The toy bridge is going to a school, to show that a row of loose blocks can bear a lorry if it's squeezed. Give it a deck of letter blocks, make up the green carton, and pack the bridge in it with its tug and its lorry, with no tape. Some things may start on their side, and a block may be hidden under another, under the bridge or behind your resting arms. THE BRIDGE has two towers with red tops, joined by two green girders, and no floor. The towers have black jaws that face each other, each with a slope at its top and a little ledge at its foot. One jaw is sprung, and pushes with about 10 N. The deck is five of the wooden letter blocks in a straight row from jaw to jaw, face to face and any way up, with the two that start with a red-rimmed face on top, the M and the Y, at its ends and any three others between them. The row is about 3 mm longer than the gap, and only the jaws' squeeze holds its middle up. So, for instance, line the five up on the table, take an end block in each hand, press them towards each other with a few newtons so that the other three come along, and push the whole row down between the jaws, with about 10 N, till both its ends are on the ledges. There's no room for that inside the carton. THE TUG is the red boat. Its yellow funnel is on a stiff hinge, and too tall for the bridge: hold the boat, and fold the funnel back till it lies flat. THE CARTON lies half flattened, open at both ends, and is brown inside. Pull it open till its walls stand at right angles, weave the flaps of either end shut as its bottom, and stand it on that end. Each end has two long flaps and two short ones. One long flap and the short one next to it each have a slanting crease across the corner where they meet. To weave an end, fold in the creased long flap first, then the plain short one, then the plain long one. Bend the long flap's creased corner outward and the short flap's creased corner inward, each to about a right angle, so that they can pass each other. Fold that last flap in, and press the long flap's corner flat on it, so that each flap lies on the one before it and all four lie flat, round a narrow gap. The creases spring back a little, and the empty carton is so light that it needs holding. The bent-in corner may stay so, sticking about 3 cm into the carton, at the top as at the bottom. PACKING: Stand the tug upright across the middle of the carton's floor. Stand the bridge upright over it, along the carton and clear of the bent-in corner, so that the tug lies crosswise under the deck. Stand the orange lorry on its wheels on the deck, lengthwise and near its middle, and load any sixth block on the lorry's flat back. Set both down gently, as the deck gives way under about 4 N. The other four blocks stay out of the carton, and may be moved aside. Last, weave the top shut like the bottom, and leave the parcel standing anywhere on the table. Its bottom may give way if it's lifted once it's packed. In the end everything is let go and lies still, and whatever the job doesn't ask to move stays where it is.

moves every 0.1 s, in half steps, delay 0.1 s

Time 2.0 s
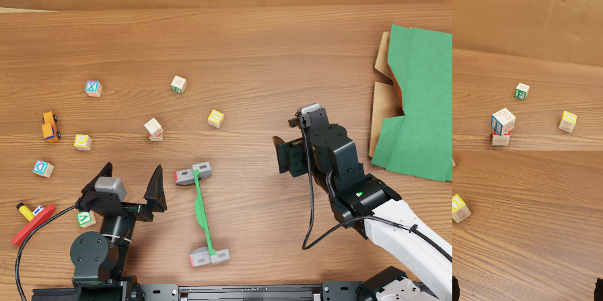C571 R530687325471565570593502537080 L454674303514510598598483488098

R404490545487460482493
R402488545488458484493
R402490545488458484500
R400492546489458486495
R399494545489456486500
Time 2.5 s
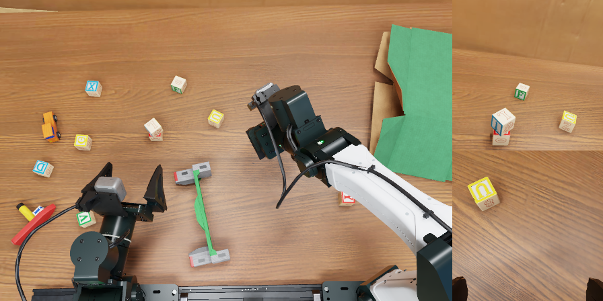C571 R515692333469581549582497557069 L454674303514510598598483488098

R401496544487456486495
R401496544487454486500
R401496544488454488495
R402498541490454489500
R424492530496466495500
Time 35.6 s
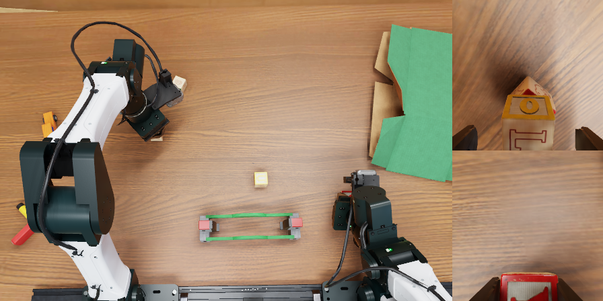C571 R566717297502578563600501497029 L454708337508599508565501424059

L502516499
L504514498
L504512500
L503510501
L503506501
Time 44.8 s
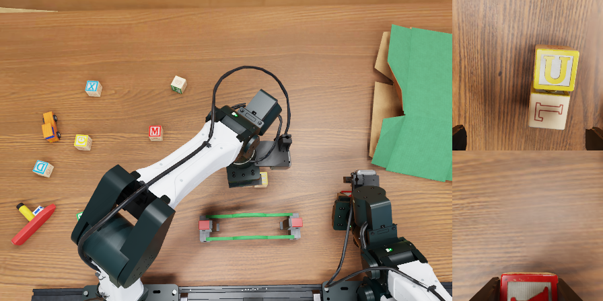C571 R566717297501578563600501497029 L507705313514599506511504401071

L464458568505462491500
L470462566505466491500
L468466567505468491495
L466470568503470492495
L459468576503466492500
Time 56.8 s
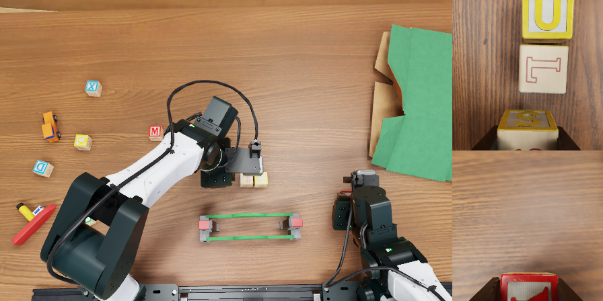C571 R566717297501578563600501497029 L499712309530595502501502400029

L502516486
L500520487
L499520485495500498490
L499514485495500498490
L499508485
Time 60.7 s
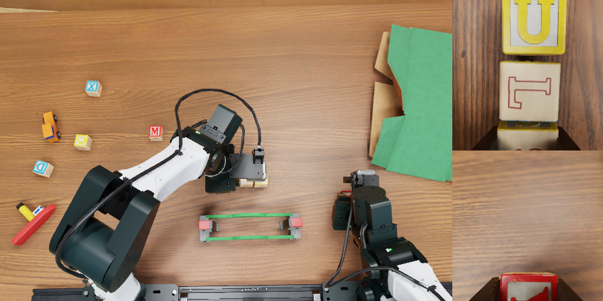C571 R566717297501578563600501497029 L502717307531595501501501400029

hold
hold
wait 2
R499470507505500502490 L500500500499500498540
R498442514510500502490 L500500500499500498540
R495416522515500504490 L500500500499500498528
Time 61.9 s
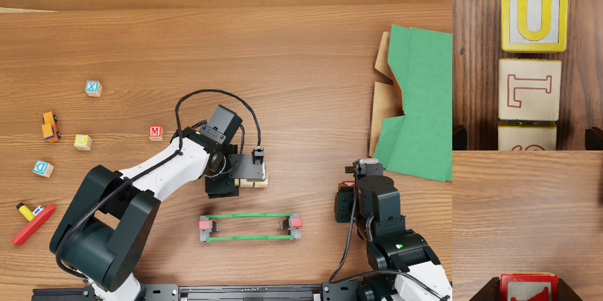C571 R564707300497578563600500504029 L501717307531595501501501400071

R449488523491446491490 L509474514506500495500
R449486523494444492490 L518450527514500491500
R450486516495444494490 L518420527514500491500
R453488508495444494490 L515392526514500491500
R462488503498456496490 L516396528515500490500
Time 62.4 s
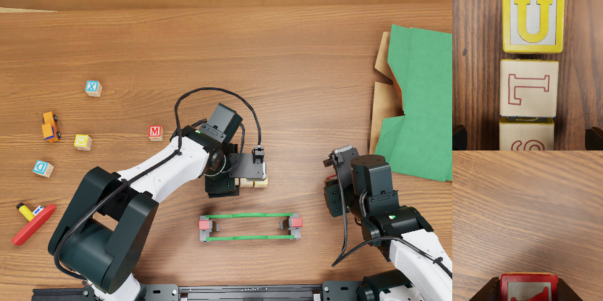C571 R556707303484585550593497536029 L502713307531595501501500400071

R464488504499460498490 L492412539512500488500
R466490503500462500490 L462430545504502489500
R464490504500462500490 L443434552498502487500
R469488504500468500490 L458440551505506487500
R470488506500468500490 L461452548506510486495
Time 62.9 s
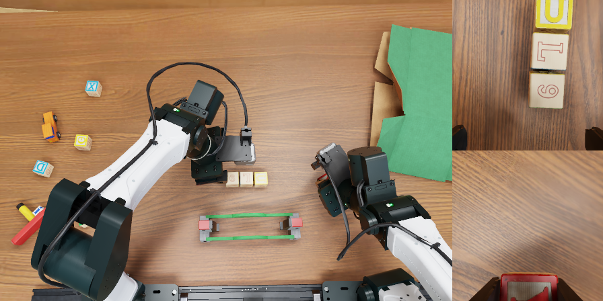C571 R551707303475586544584496554029 L494701313535594500504498400071

R466488508501466502490 L451464546503510488495
R462490509501462502490 L436468551502508486500
R468490507501468502490 L453470545505508488500
R465490506501468502490 L455468544507510488500
R462490505502466504490 L449468547506510486500
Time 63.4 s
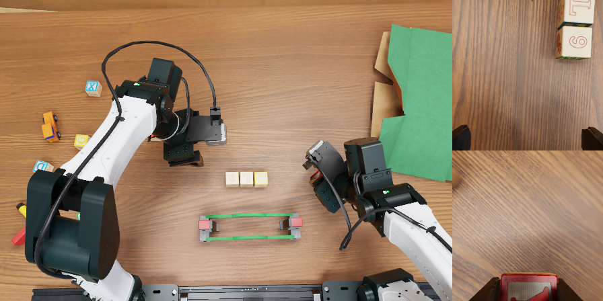C571 R547706305469587538574497567029 L482698320541591496502495400067

R461490506500462504490 L436468556508508485500
R466490503500468504490 L449472547509508487500
R465488506503466505490 L450472544513508485494
R462488505503464505490 L445474547512506483494
R459490507503462505490 L431474554511504481500
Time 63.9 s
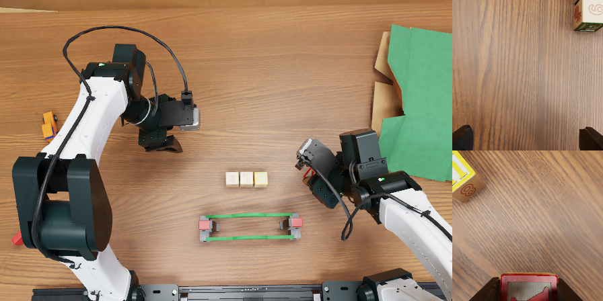C571 R543706306463587532563498578029 L471696327547588496502495400062

R464490504503468505490 L448478543511506486500
R463490502504466507490 L450488544516506483500
R462490503502464508490 L447496546519504480500
R458490505503460510490 L435502549519500475500
R463490502504468509490 L451498537515500481500
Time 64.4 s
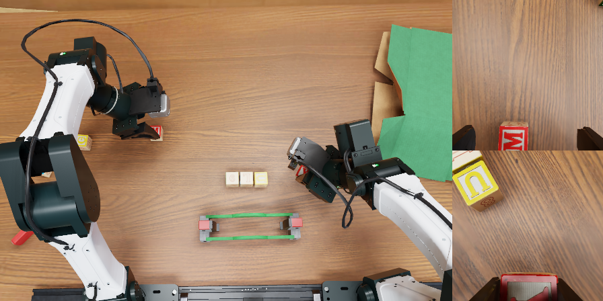C571 R538706307456586524547500589029 L456698335557582502504499400061

R457488503505462511490 L479488526514504487500
R451488504504454513490 L497478517512506492500
R442488508505446515490 L503478514509504496500
R438488506509442518490 L503482512507502496500
R436486505511442522490 L507504501501502497500
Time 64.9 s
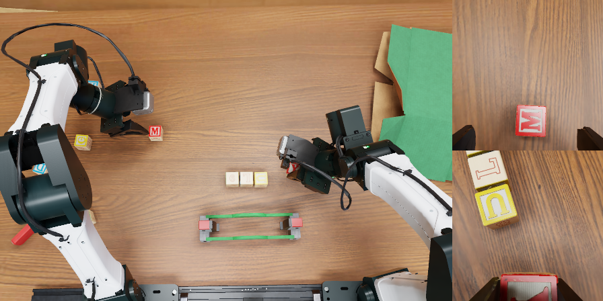C571 R532706310447584513524501597029 L453698337561579504503502400061

R437484504511442523490 L509526491496504497500
R451486499510458520490 L508526489
R470502488505472515490 L509530487495504498500
R482516477500484509490 L509526491
R487526473495488507490 L510524493
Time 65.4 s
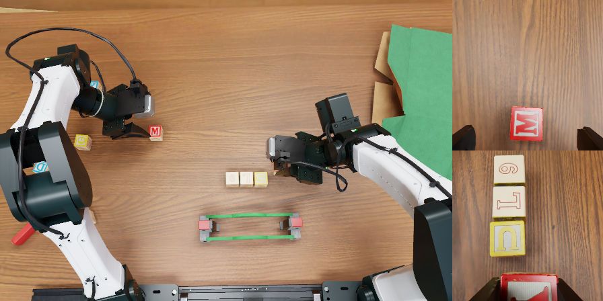C571 R526705311439579504503497600029 L453702337562579503503502400061

R491528469491492504490 L512520492
R493534468491492504490 L510514493
R491532473493494504490 L510508493
R491528473493494504490 L510508493
R493528472493494504490 L510508493
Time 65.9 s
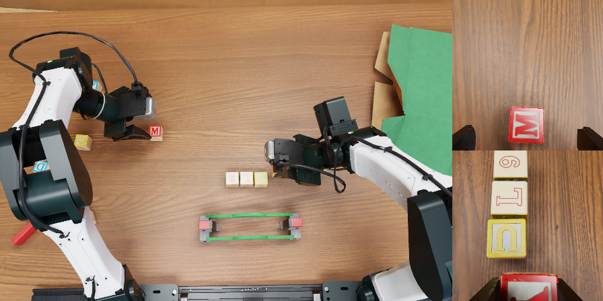C571 R526709310439579503502497600029 L453704336562579503503501400061

R494528474493494504490 L510506493
R494524474493494504490 L507504496
R495524476492494502490 L504502498
R496524478495494503490
R496522478495496503490
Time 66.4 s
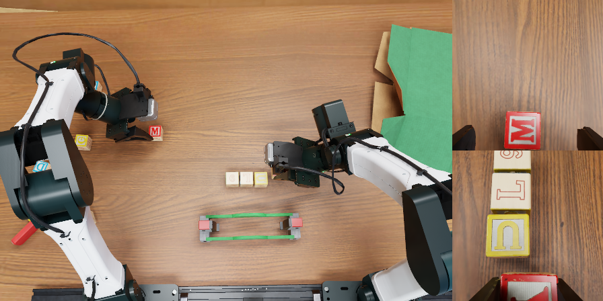C571 R526712310439579503501497600029 L454704336562579501502500400061

R495518476495496503490
R495514476494496501490
R495512476492496502490
R496512478494496501490
R496512478494496501490
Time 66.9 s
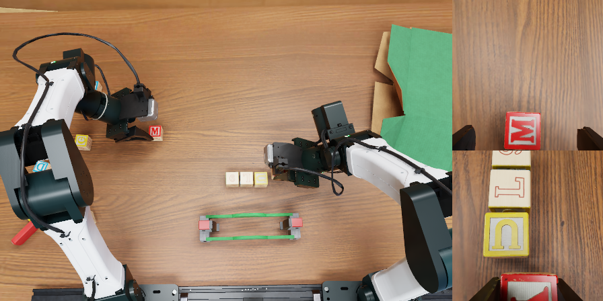C571 R526713310439579503501497600029 L455704336562579501502501400061

R497512479495496503490
R496506487
R496502493
R496498497
hold
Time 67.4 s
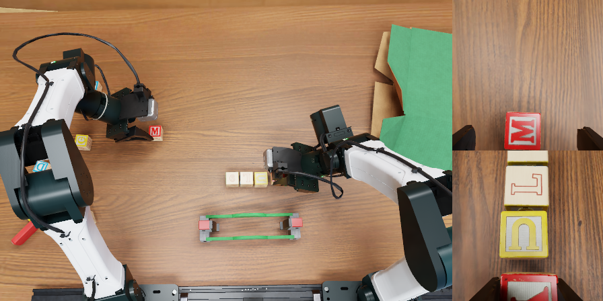C571 R525714307438579500500500600029 L455704336562579501502501400061

hold
hold
hold
L504508507501502502500
L505514515503504501500
L505528511
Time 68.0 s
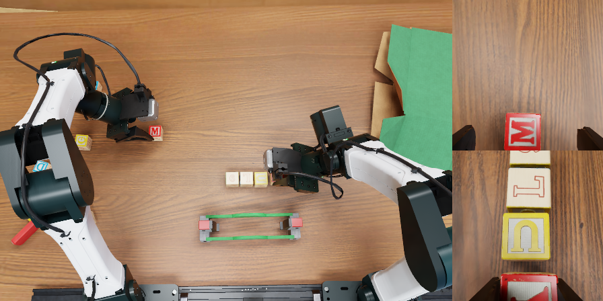C571 R525714307438578500499500600029 L455705336562578501501500400061

L501534511
L497532504
L500530496497500499500
L499526494
L499516498
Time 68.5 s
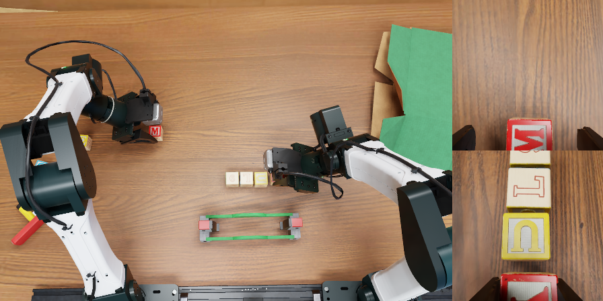C571 R525714307438578500499500600029 L456713337562578501500501400061

L497512499
L498514501
L497516499
L497516499
L496512500
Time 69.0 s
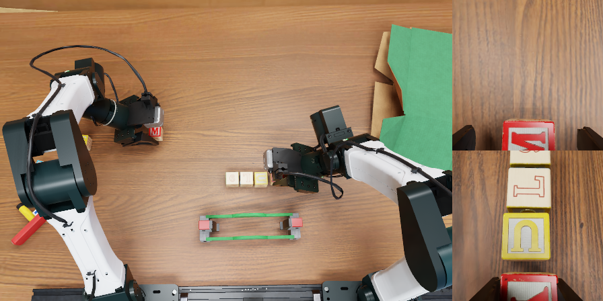C571 R525714307438578500499500600029 L456715337562578501500501400061

L496510500
L496506500
L496504500
L496502500
L496502500
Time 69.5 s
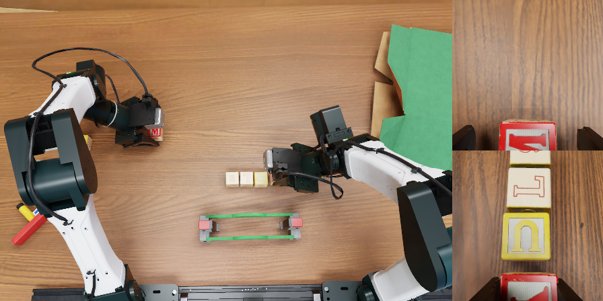C571 R525714307438578500499500600029 L456717337562578500499501400061

L496500500
L496500500
L496500500
hold
L497500499498498501460
L498500501498500501460
L498500501498500501472
L497500504501500502483
L499500503501500502484
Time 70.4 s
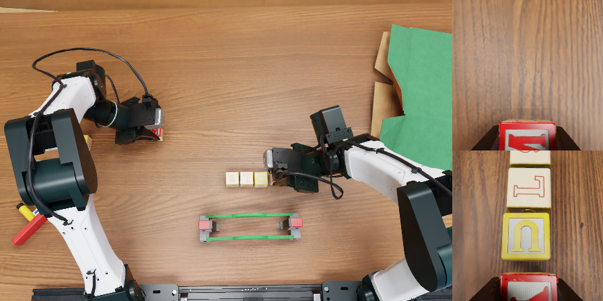C571 R525714307438578500499500600029 L456717337562578500499501400029

L499500503501500502484
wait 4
L494452514508500503490
L491404527516498506490
L513410509516500506490
L535426485514498506490
L554456456504498505490
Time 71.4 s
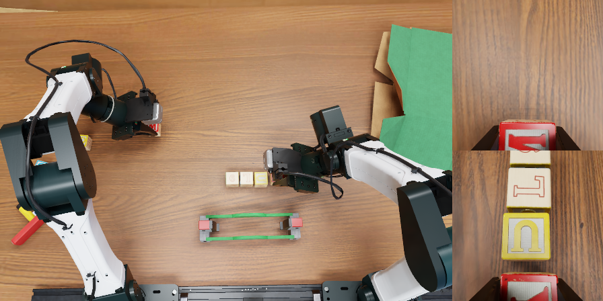C571 R525714307438578500499500600029 L456709337561579504500505400029

L555480449
L556486451
L559480451
L569474444
L558472454
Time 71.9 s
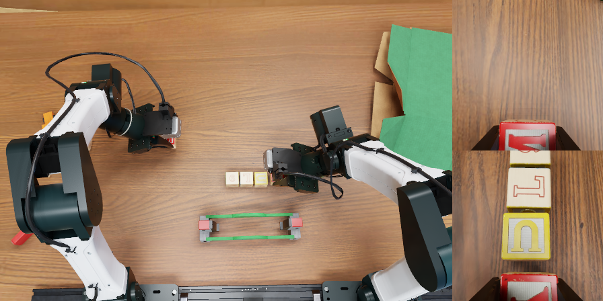C571 R525714307438578500499500600029 L469709327560580502499504400029

L556474455
L559478451502494499490
L570476444
L557476452501494497490
L555478453498494496490
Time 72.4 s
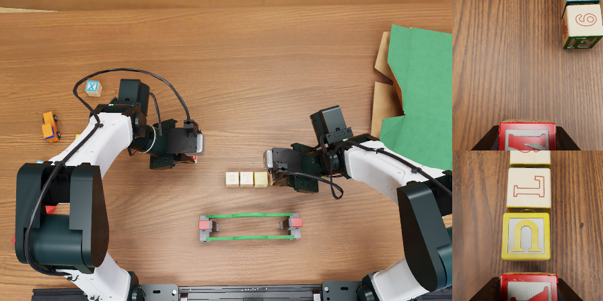C571 R525714307438578500499500600029 L481707317560580503498505400029

L558480450498494496490
L564480444497494495490
L554480451500494496490
L531498467495494498490
L513514480491494500490
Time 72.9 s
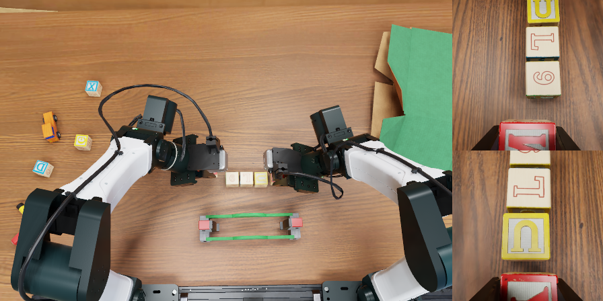C571 R525714307438578500499500600029 L491706309562579503499504400029

L503524488492496502490
L502524486494498501490
L502524486
L502518490
L502518490
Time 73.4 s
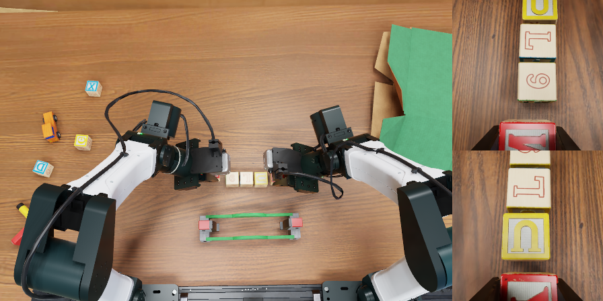C571 R525714307438578500499500600029 L492710309562579503501502400029

L503518488
L503518488
L503516488
L505516487
L504510489
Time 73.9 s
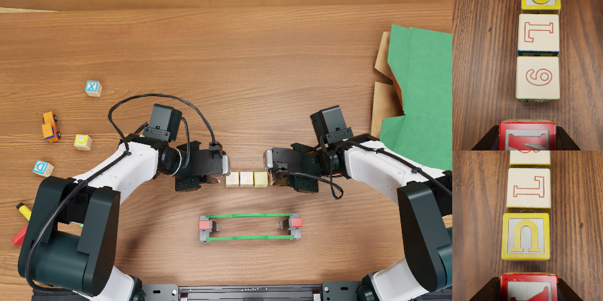C571 R525714307438578500499500600029 L492713308562579503502502400029

L504506489
L504504489
L504502489
L504502489
L503500492
